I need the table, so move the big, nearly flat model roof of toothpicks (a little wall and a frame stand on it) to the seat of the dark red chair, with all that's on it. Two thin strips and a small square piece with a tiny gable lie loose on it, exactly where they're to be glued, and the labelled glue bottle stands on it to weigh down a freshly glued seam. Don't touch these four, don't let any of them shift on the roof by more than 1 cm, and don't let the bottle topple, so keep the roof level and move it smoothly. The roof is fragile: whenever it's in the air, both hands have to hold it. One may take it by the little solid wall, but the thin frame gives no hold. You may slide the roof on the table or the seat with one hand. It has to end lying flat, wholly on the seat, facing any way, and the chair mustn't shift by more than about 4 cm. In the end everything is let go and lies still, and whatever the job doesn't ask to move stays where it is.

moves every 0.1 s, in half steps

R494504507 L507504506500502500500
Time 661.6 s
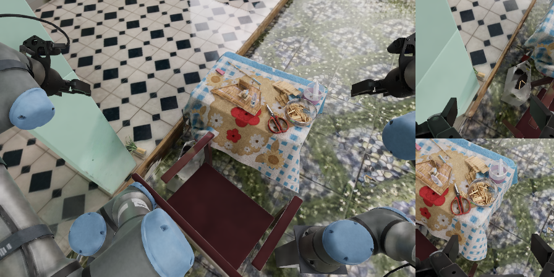C559 R618632365501587549600500497087 L396636376503588547600499496087

R491508512500498500500 L514510512500506502500
R477520531500494498500 L532522529497514503500
R468530543500490498500 L545532541497520505500
R450544566499484496500 L569548559494530507500
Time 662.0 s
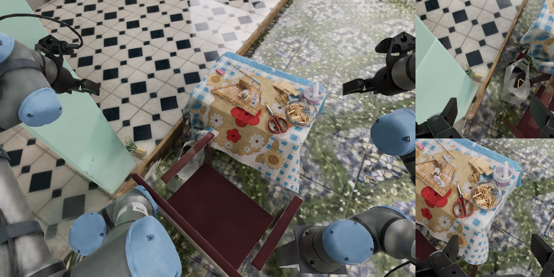C559 R613636371500587549600499501087 L403640381505589545599501486087

R443552576499482496500 L583556571494536509500
R431564592499478496500 L602568586491544510500
R426570597501478496500 L607574591491546512500
R422574602499476496500 L612576595491548512500
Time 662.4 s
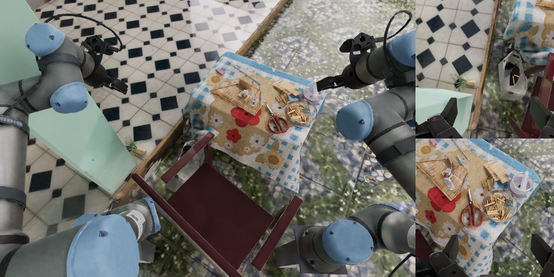C559 R603646385496587549599497513087 L418651394510591539593505464087

R422572602499476496500 L610576594491548512500
R424572602499476496500 L612576595491548512500
R424572602501476496500 L612576595491548512500
R426574603501476496460 L610578594491548512486
